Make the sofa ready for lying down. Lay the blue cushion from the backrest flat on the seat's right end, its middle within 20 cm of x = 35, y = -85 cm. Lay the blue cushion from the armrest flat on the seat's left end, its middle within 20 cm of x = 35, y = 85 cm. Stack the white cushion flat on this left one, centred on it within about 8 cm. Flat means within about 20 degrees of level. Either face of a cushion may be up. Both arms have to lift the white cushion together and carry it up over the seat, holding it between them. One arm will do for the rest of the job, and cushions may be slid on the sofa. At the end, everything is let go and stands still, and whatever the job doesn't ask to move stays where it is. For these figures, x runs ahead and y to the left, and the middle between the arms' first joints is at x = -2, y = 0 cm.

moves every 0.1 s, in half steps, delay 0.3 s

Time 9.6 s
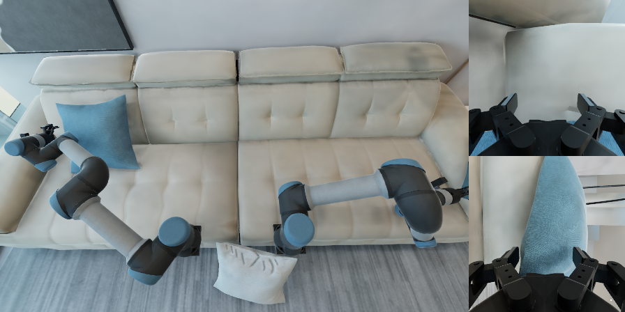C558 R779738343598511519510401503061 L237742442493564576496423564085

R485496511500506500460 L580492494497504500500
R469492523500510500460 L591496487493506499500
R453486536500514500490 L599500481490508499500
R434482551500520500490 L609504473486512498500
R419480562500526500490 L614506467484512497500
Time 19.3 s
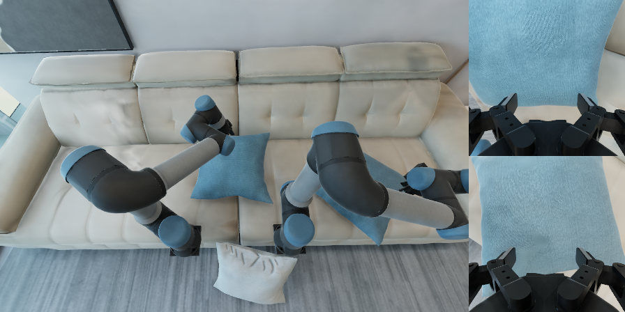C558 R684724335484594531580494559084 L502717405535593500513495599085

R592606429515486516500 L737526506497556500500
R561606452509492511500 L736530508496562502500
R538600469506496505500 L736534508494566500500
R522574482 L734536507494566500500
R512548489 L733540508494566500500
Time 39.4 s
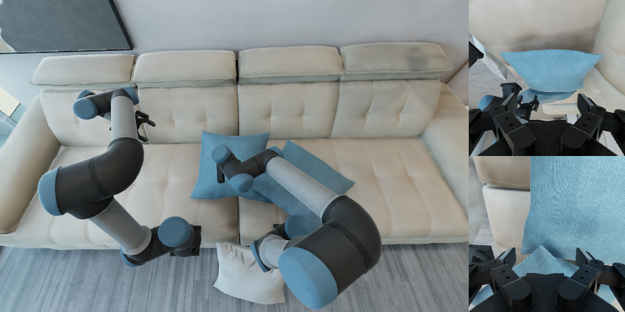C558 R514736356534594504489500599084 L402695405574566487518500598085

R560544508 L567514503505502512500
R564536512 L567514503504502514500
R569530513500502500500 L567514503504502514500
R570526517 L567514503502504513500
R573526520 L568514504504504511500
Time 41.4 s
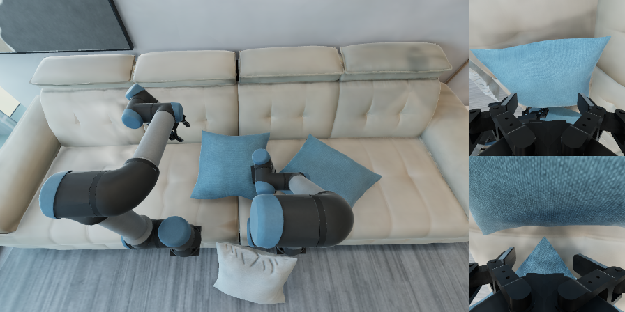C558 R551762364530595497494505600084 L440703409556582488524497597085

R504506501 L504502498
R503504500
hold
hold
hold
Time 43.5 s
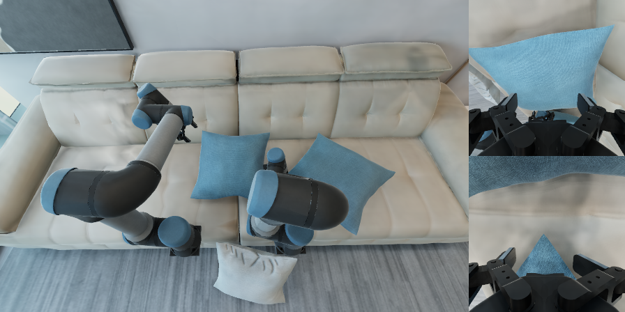C558 R568765367527596495496506600084 L449705408551585487529497596085

R611500510502504504500 L545510500501510508500
R607498512 L545512500501510508500
R589488511502504504500 L545512500501508508500
R573478511 L545512500502508507500
R547454510 L545514500502508507500
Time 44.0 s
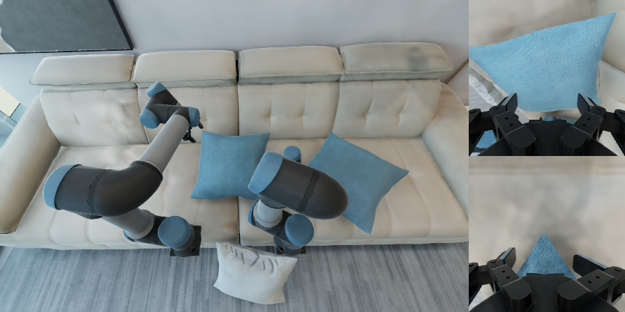C558 R584766368525597495498506600084 L456707408547587485534498594085

R527432508502502504500 L545514500502508507500
R510402506500502506500 L545514500501510508500
R498376506501502508500 L545514500501510508500
R492364506501502508500 L543514500501508508500
R488358505502500510500 L538512502502508507500
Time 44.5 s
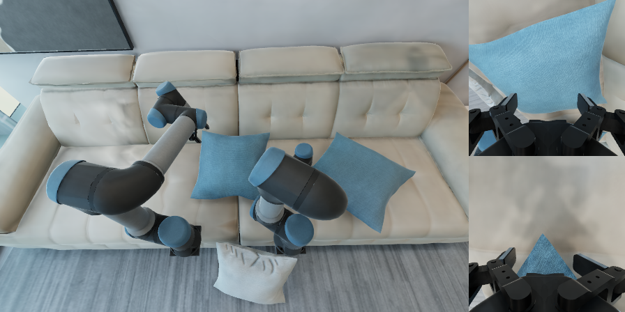C558 R592760369522597495500506600084 L462708408543589484538498593085

R488376505501500508500 L533510502500506506500
R489396504502500507500 L527508503500504506500
R493428502 L519506503
R496454502 L511504502
R499474501 L506502502
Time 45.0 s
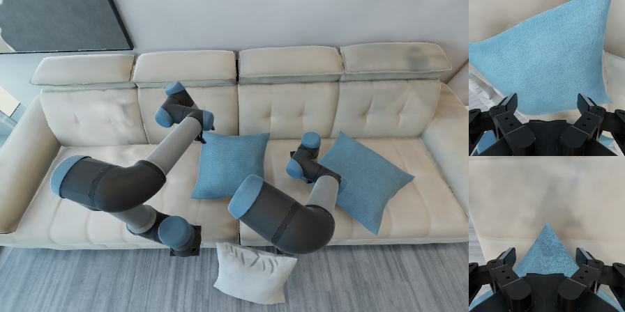C558 R591742370518598494500506600084 L468709408539591483542499591085

R500486503 L503502503
R500492503 L502502504
R500494503 L502502504
R500496503
hold
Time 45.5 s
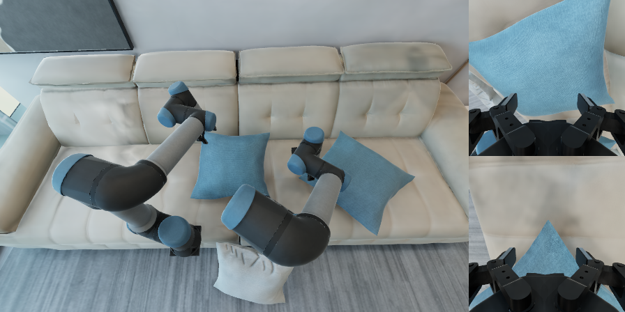C558 R590736370517598495500505600084 L469710408538591483542500591085

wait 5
R515498498501504501500 L517500499500502497500
R531494495503508505500 L534502498
R565482490509516511500 L574504498497506495500
R594472487512524516500 L609508497495508493500
R631458482518534522500 L649512498494512492500
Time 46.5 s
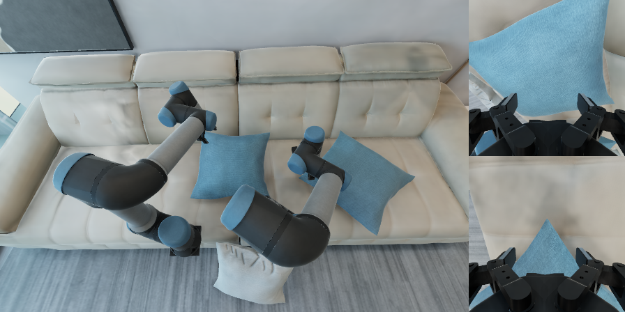C558 R591736370516599495501505600084 L470710409538591483542500591085

R659450477521542524500 L681514497494514489500
R680442475525548530500 L705516497492516488500
R692440472526550531500 L719516496491516486500
R699440468528550532500 L728516496491516486500
R703444463528550532500 L732516494491516486500
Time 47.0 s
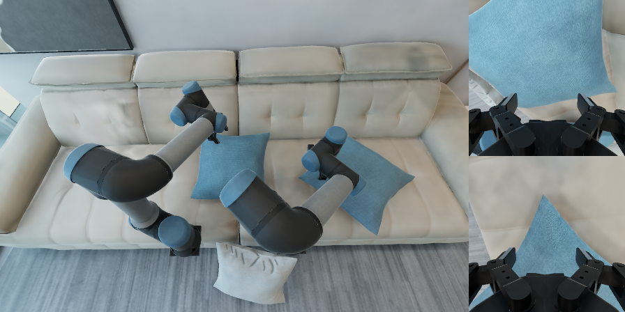C558 R608731368506600501516498599084 L490712409540589479547500588085

R702454452528546535500 L734518495492516485500
R699466441526544537500 L735518494492516485500
R697484425527538539500 L734520495492516485500
R692498413527532542500 L734524495491516486500
R688510402527528545500 L731534498491516486500
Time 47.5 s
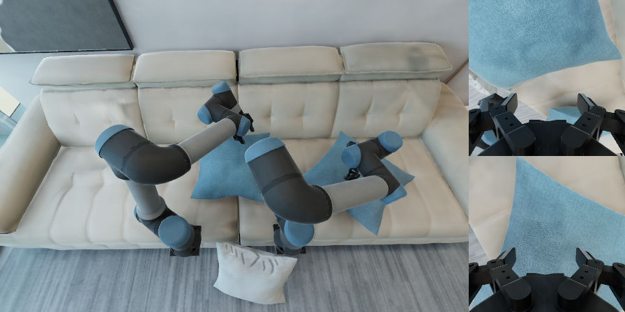C558 R637723363491598516541489590084 L524714408544585471554500584085

R686518395527524545500 L728544501492516488500
R684522391527522545500 L723560505492514488500
R683526387527522545500 L719572509492514488500
R679532388525522544500 L715584511494512489500
R675538390525520544500 L712592514492512491500
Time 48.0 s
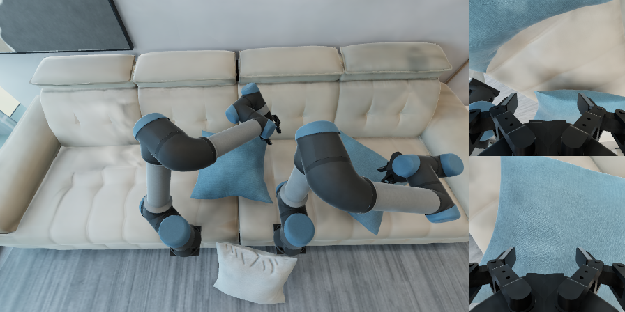C558 R666723351473591531557489581084 L558719409548580464561499579085

R657558401522518538500 L711596515492512491500
R638576411521516534500 L708598515492512491500
R605596430514512526500 L692594515494512492500
R577612446511508518500 L678588513494510492500
R550606464508506512500 L645574511495508493500
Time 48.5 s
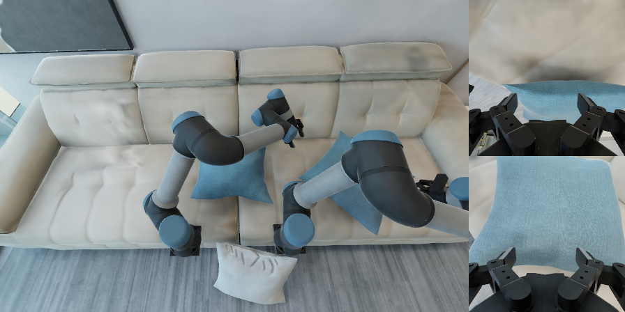C558 R691729335458579545567493574084 L591731411549576458566499575085

R531598477505504507500 L617560507497506495500
R518570486 L577542504497504497500
R509544490 L547526501
R504526493 L524516500
R501514496 L511508499
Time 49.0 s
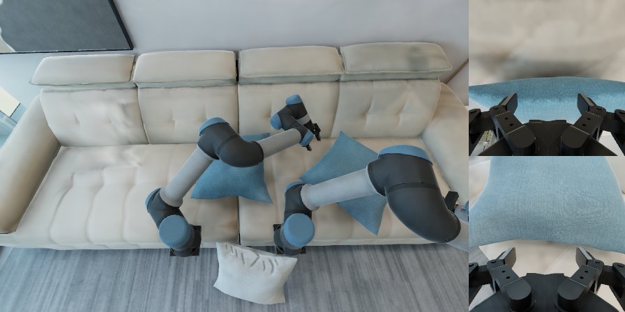C558 R701744329454573550570495571084 L614742413550573454569497572085

R500508497 L504506498
R500506497 L501504499
R499504499
hold
hold
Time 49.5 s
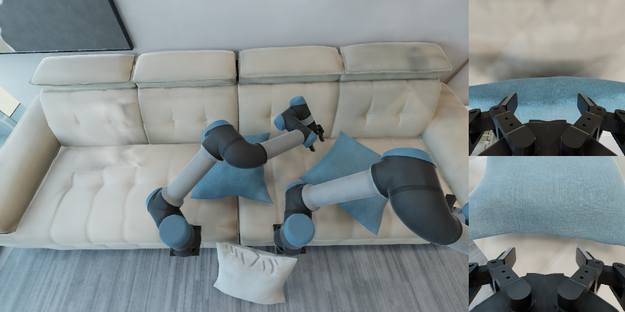C558 R701747328454573551570495571084 L617744413550573454570498572085

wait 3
R500506500 L500506500
R499514499 L500512500
R499530499 L499526501
R498544496 L497540500
R497558497 L497556500
R496570499499500501500 L499566499
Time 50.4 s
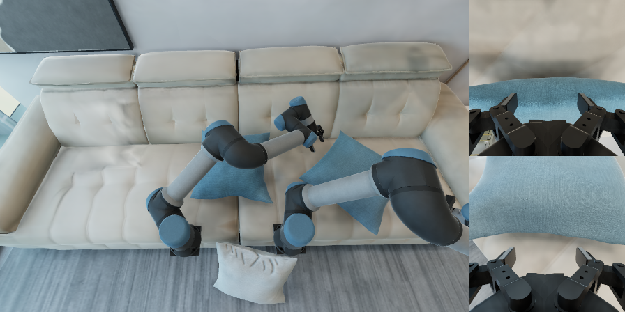C558 R701748328454573551571495571084 L617745413550573453570498572085

R490572505 L502570494
R486572509 L508570488
R480566517 L516566482
R475560523 L521560476
R472552529 L525552474
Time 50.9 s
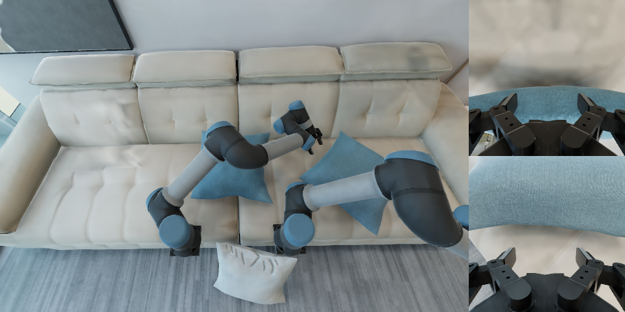C558 R700757328454573551571495571084 L617753413550573453570498572085

R469544532 L528546471
R469532532 L528536471
R471524533 L528528471
R472514531 L527518473
R472506531 L527512473
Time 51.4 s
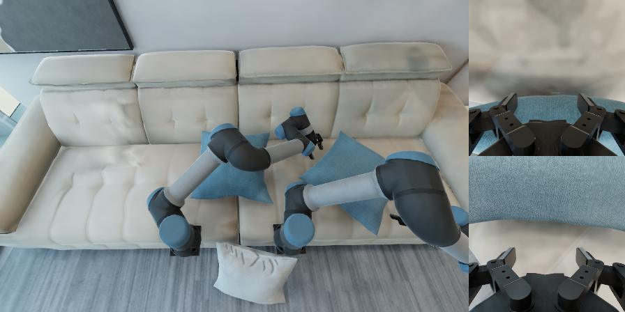C558 R697765331454573551571496571084 L621761409550573453570498572085

R475500528 L524506476
R479496527 L524504479
R483496522 L520502483
R487494518 L516500488
R491494513 L511500491
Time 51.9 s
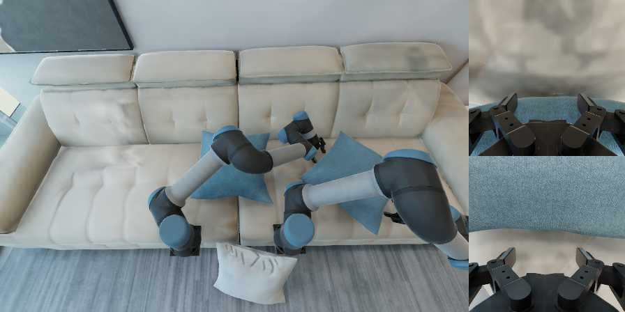C558 R692768335453572551571496571084 L624763405550573453570498572085

R492494512 L511500491
R494494510 L509498492
R494494510 L508498491
R494494510 L508498491
R494496510 L507498493
